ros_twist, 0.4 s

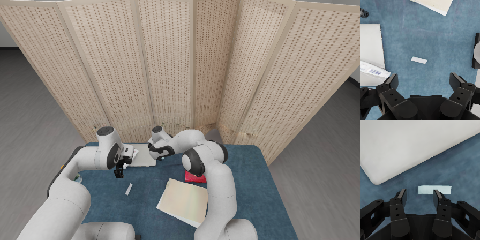R 568 73 38, -1 -1 -100, 88 -47 0, 45. L 326 250 306, -3 0 -100, -100 -1 3, 85. Camera -116 -64 1161, 70 -1 -72, -1 -100 0

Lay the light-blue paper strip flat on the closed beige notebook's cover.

right_twist: {linear: {x: -0.001, y: -0.001, z: -0.001}, angular: {x: 0.00, y: 0.00, z: 0.00}}
right_gripper: {position: 0.045}
left_twist: {linear: {x: 0.000, y: 0.000, z: 0.000}, angular: {x: 0.00, y: 0.00, z: 0.00}}
left_gripper: {position: 0.085}
